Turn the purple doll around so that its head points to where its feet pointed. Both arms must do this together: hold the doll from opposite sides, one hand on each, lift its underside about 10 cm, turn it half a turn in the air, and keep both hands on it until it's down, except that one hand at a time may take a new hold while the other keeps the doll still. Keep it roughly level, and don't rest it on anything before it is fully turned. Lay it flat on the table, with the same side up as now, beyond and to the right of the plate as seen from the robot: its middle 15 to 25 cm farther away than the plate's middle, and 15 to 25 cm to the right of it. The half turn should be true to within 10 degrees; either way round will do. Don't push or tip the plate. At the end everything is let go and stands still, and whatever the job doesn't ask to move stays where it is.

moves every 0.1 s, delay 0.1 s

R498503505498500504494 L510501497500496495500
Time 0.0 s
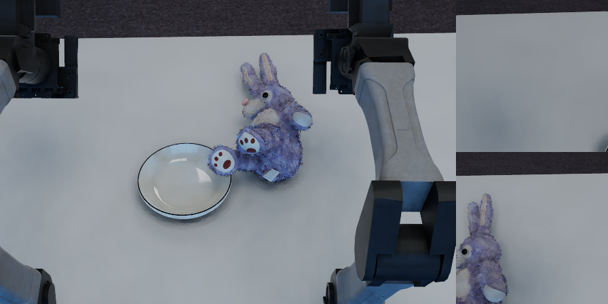C549 R550675439502564577600497499074 L423677437498568573600502502074

R496506510496499508494 L521501494500492489500
R490514523493498516500 L544502488499486481500
R487524531489498522500 L560505483498481474500
R483533537485498527500 L572509479496476467500
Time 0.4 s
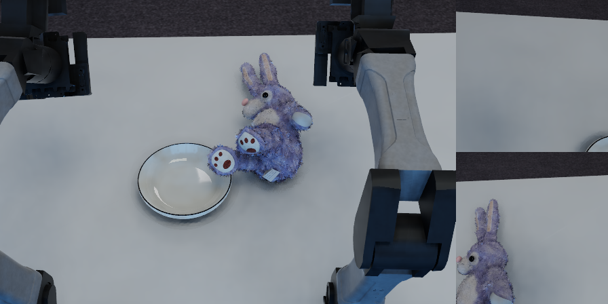C549 R548674443497565576600504501068 L432675436501567575599491506074

R478535538485497530500 L574514477493472463500
R475532538486496532500 L572516478491469460500
R474530536486496534500 L571515480491468458500
R474528538487496534500 L571513481491468457500
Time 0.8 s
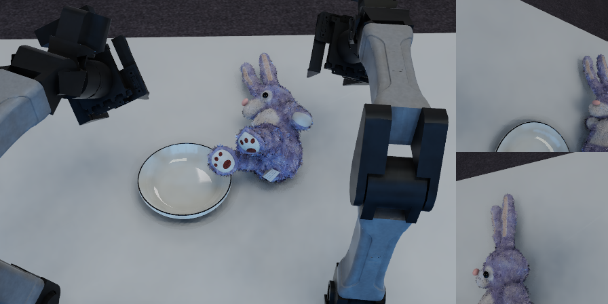C549 R543685456477571566595530500068 L459676428512567573588459523074

R474528538488496534500 L572509483492469457500
R475528538489496531500 L573506484494471460500
R476527539490497528500 L573508486494473463500
R479524537493498522500 L567513490495477472500
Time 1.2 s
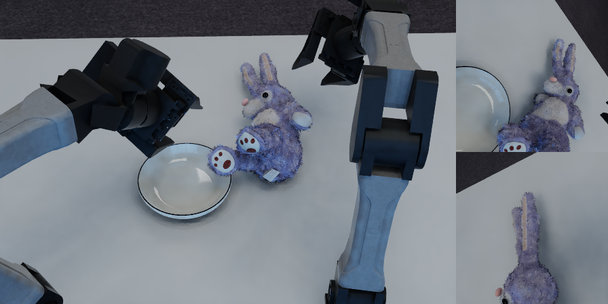C549 R537694469454568557582557498068 L485677419523565572559432543074

R481522535495499517500 L559516493495480479500
R482521529496499512500 L544517502497484487500
R482520527497499508500 L534514508499488492500
R485516517497499505500 L519504512501491495500
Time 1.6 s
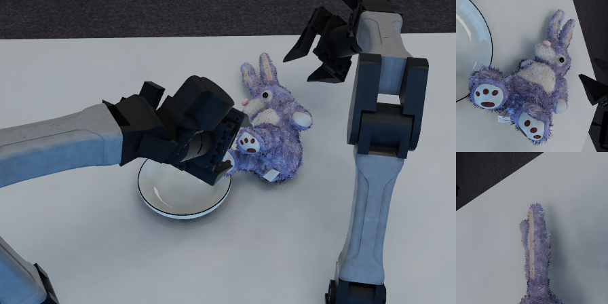C549 R533700480445563554573568496068 L505682413527565571541426553074

R488513507497499503500 L509499511502493496500
R493510501497500503500 L502498508502495498500
R497510500497500503500 L501501506501496499500
R498510500497500502500 L501502504
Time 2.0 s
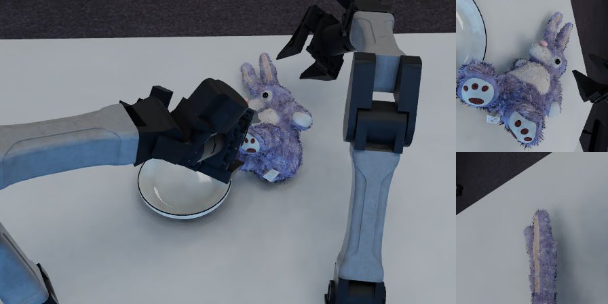C549 R530701484443562554572569497068 L508682415525563573535423554074

R498511499496500502500 L501503503
R498511498496500502500 L501503503
R498511498496500502500 L501504503
R498511498496500502500 L501504503
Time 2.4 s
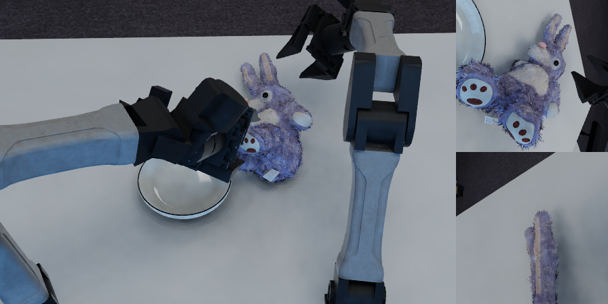C549 R530701484443561555572569498068 L508682416525563574534423554074

R498511498496500502500 L501504502
R498511499496500502500 L501504503
R498511499496500502500 L501504502
R499510499496500501500 L501504502
R499508499497500501500 L501504502
R499506499 L501504502
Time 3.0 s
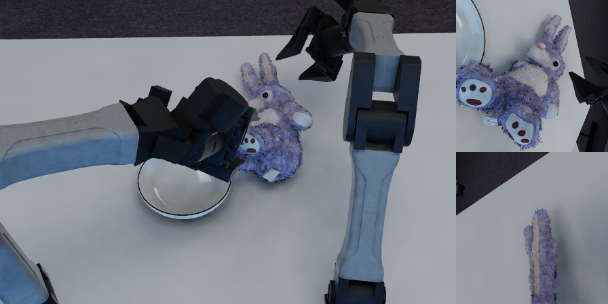C549 R530702484442562554571570497068 L508682416524562574533423554074

R499506498 L501505502
R499506498 L501505502
R499506498 L501505502
R499506498 L501505502
R499506498 L501505502
R499506499 L501504501
R499506499 L501502501
R499505499
